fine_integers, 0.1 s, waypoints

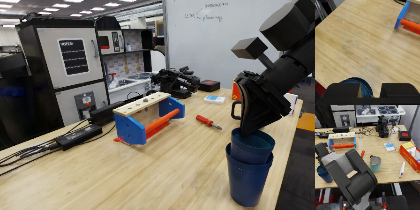R 304 224 149, 56 41 -72, 53 -85 -7, 4. Camera 238 587 342, 61 -71 -36, -77 -64 -5
30397,22384,14877,-25898,-6977,-10187,416

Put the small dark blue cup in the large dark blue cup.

29772,22230,13560,-26050,-7141,-9674,0
